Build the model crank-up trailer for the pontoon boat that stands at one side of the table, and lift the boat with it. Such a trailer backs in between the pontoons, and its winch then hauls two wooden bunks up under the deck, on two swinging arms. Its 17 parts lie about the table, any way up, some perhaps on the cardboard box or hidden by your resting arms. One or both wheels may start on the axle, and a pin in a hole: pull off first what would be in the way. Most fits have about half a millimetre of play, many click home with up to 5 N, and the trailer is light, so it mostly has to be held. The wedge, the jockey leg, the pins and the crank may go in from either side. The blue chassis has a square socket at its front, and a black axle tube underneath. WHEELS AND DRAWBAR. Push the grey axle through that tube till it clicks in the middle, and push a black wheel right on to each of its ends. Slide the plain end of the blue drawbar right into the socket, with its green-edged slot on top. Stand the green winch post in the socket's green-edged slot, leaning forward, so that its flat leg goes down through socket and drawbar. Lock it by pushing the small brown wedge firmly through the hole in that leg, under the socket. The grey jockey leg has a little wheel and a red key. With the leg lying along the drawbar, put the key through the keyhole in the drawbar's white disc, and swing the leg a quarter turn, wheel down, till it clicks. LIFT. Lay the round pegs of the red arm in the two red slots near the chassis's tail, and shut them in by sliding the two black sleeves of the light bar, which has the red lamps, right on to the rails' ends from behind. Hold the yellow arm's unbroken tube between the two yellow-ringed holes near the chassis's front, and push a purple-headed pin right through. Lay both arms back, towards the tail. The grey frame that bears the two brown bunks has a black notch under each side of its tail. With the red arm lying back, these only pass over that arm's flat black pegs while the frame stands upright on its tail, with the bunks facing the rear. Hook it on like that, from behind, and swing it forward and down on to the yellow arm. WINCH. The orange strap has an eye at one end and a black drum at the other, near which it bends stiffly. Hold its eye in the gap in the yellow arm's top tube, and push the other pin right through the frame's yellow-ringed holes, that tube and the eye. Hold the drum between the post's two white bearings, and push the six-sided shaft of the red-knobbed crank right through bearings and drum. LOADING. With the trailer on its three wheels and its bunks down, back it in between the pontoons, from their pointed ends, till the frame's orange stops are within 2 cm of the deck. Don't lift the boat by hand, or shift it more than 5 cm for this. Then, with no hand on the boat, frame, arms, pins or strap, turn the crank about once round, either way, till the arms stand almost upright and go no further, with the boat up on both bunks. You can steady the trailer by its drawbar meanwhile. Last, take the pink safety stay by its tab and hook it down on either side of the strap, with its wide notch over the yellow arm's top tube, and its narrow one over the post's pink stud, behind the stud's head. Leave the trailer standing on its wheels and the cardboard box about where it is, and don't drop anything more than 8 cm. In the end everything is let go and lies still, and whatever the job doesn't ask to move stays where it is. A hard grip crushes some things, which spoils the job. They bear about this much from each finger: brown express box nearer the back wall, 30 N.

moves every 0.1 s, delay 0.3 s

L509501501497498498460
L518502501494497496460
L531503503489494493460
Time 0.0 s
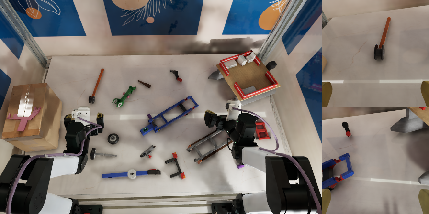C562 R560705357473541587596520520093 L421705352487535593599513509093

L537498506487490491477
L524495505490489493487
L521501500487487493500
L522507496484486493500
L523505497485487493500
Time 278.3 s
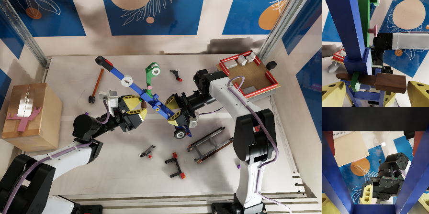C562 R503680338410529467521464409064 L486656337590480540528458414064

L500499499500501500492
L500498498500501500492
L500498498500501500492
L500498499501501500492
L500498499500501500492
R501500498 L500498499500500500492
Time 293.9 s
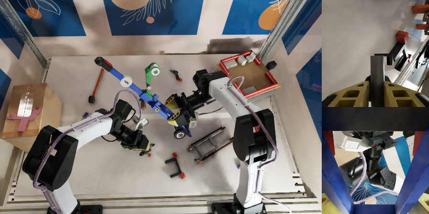C562 R503680337410529467522464409064 L487713316569567473565426483014

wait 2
R509503506500502497490 L501498504502497500490
R518506512501504494490 L501494507505494500490
R529510519503506491490 L502490511508489500490
R536512523503508489490 L502486514510486500490
R534513521503507489490 L503488516511486500490
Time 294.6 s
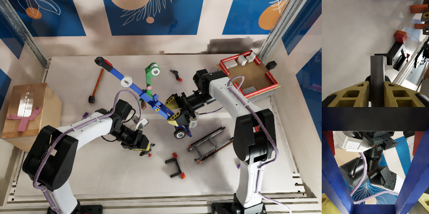C562 R504680338410530467521464409064 L487713316570566473565425484014

R533513520503506488490 L504489519512485501490
R533514520503506488490 L504491520512484501490
R535514522504507487490 L503490521513483501490
R526511514502505490490 L503492520511486501490
R527512516502505490490 L503490523513485501490
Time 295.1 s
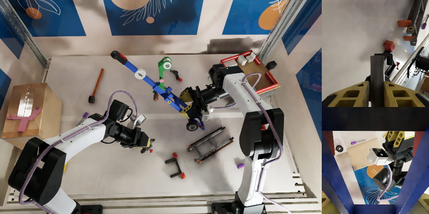C562 R517683348411541480506467406064 L488707318574566488565425487014

R529513518503505489490 L503488525514482501490
R529512519503505489490 L502488523514482501490
R529512518502506489490 L503481527517479500490
R529511517502506490490 L504477532519476499490
R519509510501504492490 L503474534520473499490
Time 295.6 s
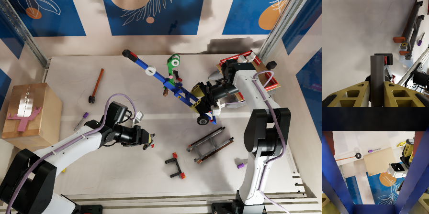C562 R528687356415552489495472404064 L488703322574567505567427490014

R510506506500502495490 L503470537521471498490
R504504502500501496490 L501468539522470497490
R501503502 L500467540522469497490
R501503501 L498466539522468496490
R500502501 L498464539523468496490
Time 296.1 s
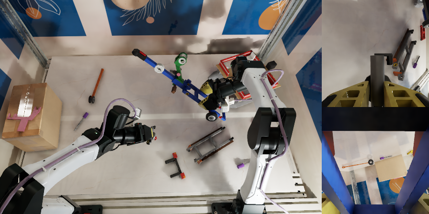C562 R537689361420559496487475404064 L491696327570565531570428494014

L496461539524467495490
L495458539524467494490
L494454540525467493490
L494452540525466493490
L496450541525466493490
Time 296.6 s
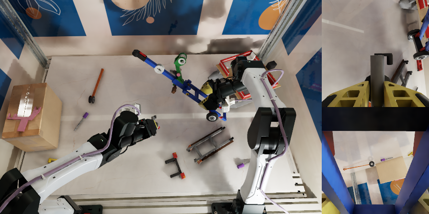C562 R538690361421561496486474404064 L493690334557558559571430500014

L497451540525466492490
L494453537524466492490
L492454535524466492490
L492453532524466492490
L491453530524466492490
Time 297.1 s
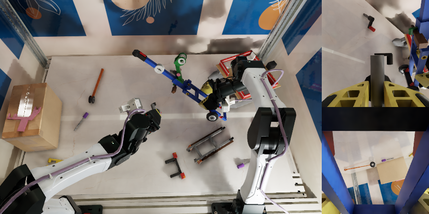C562 R538690362421561496485475404064 L494679343537543583571429505014

L490454527524466492490
L489456525524467492490
L489457523523467493490
L488459519522468493490
L488468512517474494490
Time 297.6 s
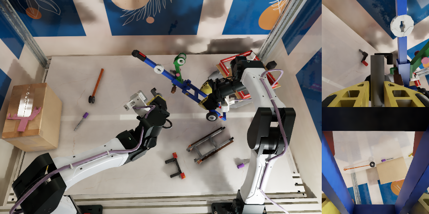C562 R537690362421561496485475404064 L496668353511522597567426509014

L486473509515477494490
L486479509513478495490
L489483509511481495490
L489491509508485496490
L488495508505488496490
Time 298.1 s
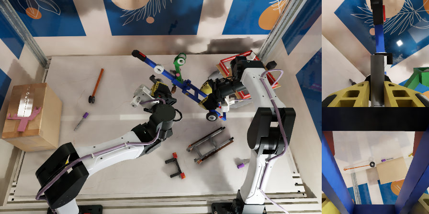C562 R537690362421561496485475404064 L496658360487503599562422510014

L490498508504490496490
L491500509503491496490
L491504511502491497490
L490506512502491497490
L490505510502492497490
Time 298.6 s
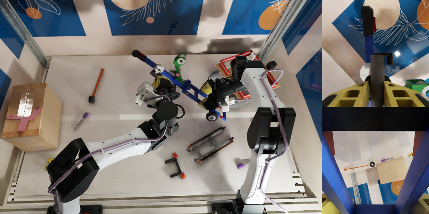C562 R537690362421561496485475404064 L497654363480497598560421509014

L490505507501492497490
L489504505502493497490
L490504504502493497490
L490505503501493497490
L490505503501493497490
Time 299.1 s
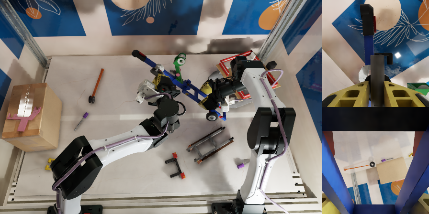C562 R537690362421561496485475404064 L497654365479496598560420510014

L491504503501493498490
L493502502502495498490
L496499500502497498490
L498497499
L499498499
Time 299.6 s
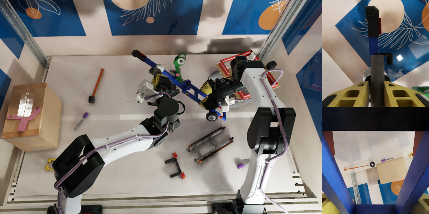C562 R537690362421561496485475404064 L495656366475496597559420512014

hold
hold
hold
hold
L501501501499501500490
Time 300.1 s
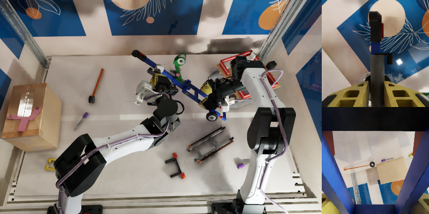C562 R537690362421561496485475404064 L494655366472495596557418512014

L501502501500502500490
L501503501500503500490
L501504502500504500490
L501504502500504500490
L502504501500504500490
L502504500500504500490
L503504500500504500490
L502502500500503499490
hold
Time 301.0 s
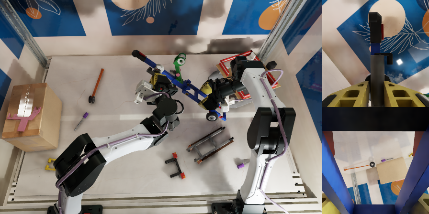C562 R537690362421561496485475404064 L494655367473495596557419512014

L500497500
L499498500
L498498499
L498497499
L499497499
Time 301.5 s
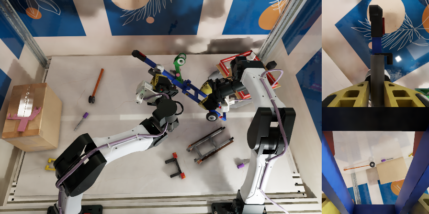C562 R537690362421561496485475404064 L495657367476495597557419510014

L499496499
L499496499
L499497499
L499497499
L499497499
L499498499
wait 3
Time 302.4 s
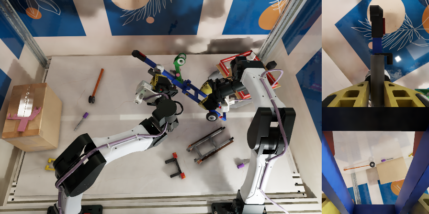C562 R537690362421561496485475404064 L495657367476495597557418510014

hold
L500502502
L501502504
L501503506
L502503508
L502503507
L503503506
L505503505
L505504505
L505503505
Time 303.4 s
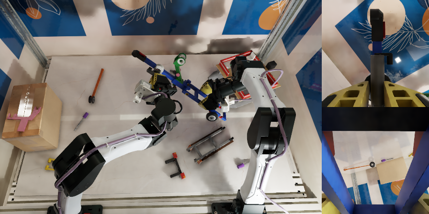C562 R537690362421561496485475404064 L494656367475495597556418510014

L505503505
L505505505
L504508504
L504511503498501503490
L503510502498502503490
L502507501
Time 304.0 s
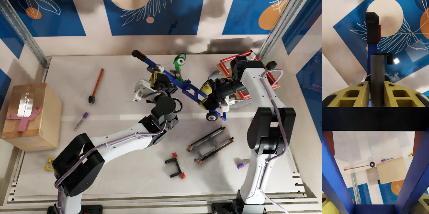C562 R537690362421561496485475404064 L494654368475494597555417509014

L501504501
L501504500
L501504500
L501503500
L501503500
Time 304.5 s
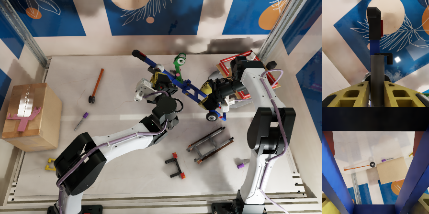C562 R537690362421561496485475404064 L495656368476495597557418510014

L500503500
L500503500
L500503500
L500503500
L499503500
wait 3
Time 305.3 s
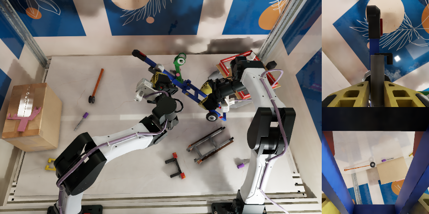C562 R538691362421561496485474405064 L495656368477495597557418509014

hold
L500498499
L500497499
L500497499
L500497499
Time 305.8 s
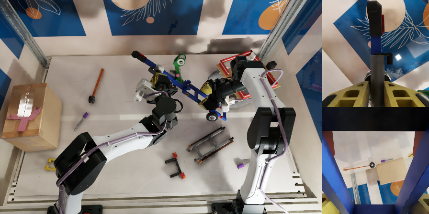C562 R538691362421562496486476404064 L495658369477496597558419510014

L500499502502498498490
L500500505502498498490
R499498500500500501490 L501501507503498498490
R499498500 L501500506503498499490
R498498499 L501500507
R498497499 L501499507
R497497499 L501499508
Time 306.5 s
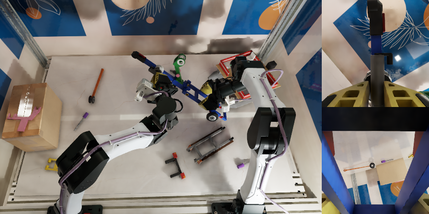C562 R538691362422562496486476404064 L495659370477495597557418509014

R497496500 L501498506
R497496500 L501497505
R498495500 L500497503
R498495500 L500497503
R497496500 L500497503
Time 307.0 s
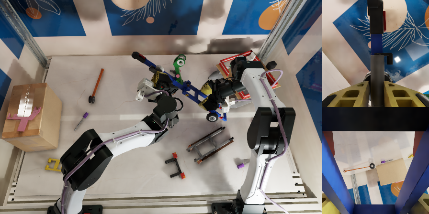C562 R538691361422562496485475404064 L496660372476494597557418509014

R498496500 L500497503
R498496500 L500497503
R498496500 L500497502
R498497501 L500498501
R498498500
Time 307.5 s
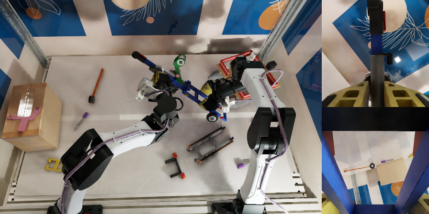C562 R538691361422562496485474404064 L496659372476494597557418509014

hold
hold
hold
hold
hold
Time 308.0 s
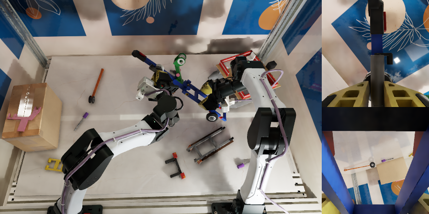C562 R538690362421561496485475404064 L496658372475493597557418508014

L500500501500502504490
L500498501501503507490
L500498501501505513490
L500499501502507517490
R501502498 L500501501502508521490
R501501498 L500501501502508523490
L500500501503508524490
L501500500503508525490
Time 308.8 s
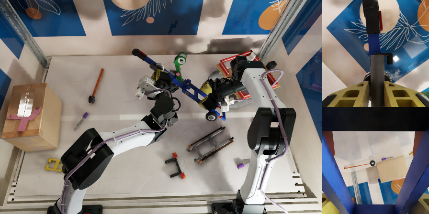C562 R537690362420560497485475404064 L496657373479489597565424505014

L501500500503507526490
L501500500503507527490
L501499500503507527490
L500499500503507527490
L500499500503507526490
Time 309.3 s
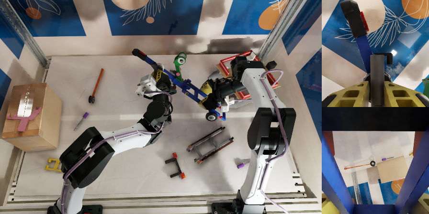C562 R537690362420561497485475404064 L496657373490481598582442497014

L500498499503507526490
R498499498 L499497499503507526490
R498499498 L499497499503507526490
R498499498 L499497499503507526490
R498499498 L499497499503506526490
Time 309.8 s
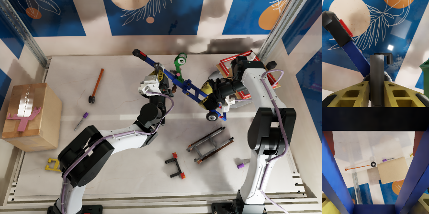C562 R538690362421561497484475404064 L497658373503475597594468488014

R498499498 L499497498503506526490
R498499498 L499497498503506526490
R497499498 L498497498503506526490
R497499498 L498497498503506525490
R497499498 L498497498503506525490
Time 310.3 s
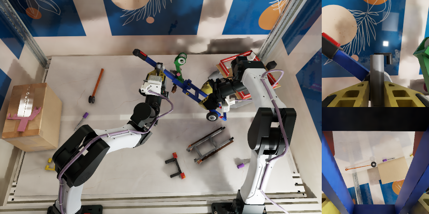C562 R538690362421561497484475404064 L498658373518473595598496481014

R497499498 L498497498503505525490
R497499498 L498498498502505525490
R497499498 L498498497502505525490
R497499498 L497498497502505524490
R497500498 L497498497502504523490
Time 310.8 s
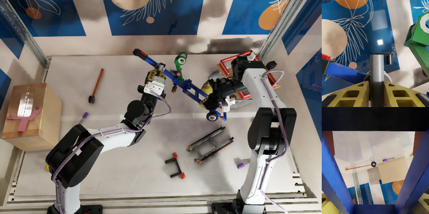C562 R538690362421561497484475405064 L498658373531474591594524475014

R497500498 L497499497501504520490
R497500498 L496499497501503516490
R497500498501497500490 L496499497500502511490
R497500497501497500490 L495499496499501507490
R496500497501497500490 L495499496498500504490
